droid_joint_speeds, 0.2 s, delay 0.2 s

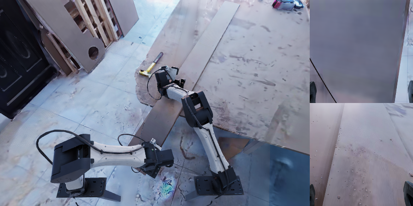R joints 25 150 114 -4 54 21, 613 -171 41, 75 -54 -39, -49 -84 22, 98. L joints -78 106 65 -55 -13 -48, 98 31 23, 20 15 -97, -49 -84 -23, 98. Camera -97 -28 837, 55 0 -83, -1 -100 -1

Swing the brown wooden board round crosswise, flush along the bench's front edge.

[0.00, -0.02, 0.00, -0.02, 0.00, 0.00, 0.00, 0.00, 0.00, 0.00, 0.00, -0.01, 0.00, 0.00]
